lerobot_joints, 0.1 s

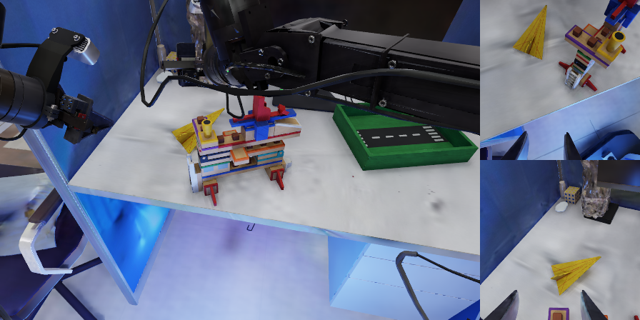R joints 46 104 97 -18 22 19, 420 59 289, 82 37 -44, 34 -93 -14, 48. L joints -5 65 67 -48 19 19, 304 212 255, 58 -43 -69, -56 -83 5, 28. Camera -57 8 536, 71 -2 -71, 0 -100 3
{"right_j1.pos": 46.2, "right_j2.pos": 104.1, "right_j3.pos": 96.7, "right_j4.pos": -17.9, "right_j5.pos": 21.8, "right_j6.pos": 18.8, "right_grip.pos": 54, "left_j1.pos": -5.3, "left_j2.pos": 64.5, "left_j3.pos": 66.7, "left_j4.pos": -47.9, "left_j5.pos": 19.4, "left_j6.pos": 18.8, "left_grip.pos": 32}

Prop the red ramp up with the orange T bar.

{"right_j1.pos": 45.9, "right_j2.pos": 96.0, "right_j3.pos": 79.6, "right_j4.pos": 4.0, "right_j5.pos": 24.8, "right_j6.pos": 14.7, "right_grip.pos": 54, "left_j1.pos": -13.0, "left_j2.pos": 73.9, "left_j3.pos": 77.8, "left_j4.pos": -52.4, "left_j5.pos": 7.4, "left_j6.pos": 6.4, "left_grip.pos": 32}
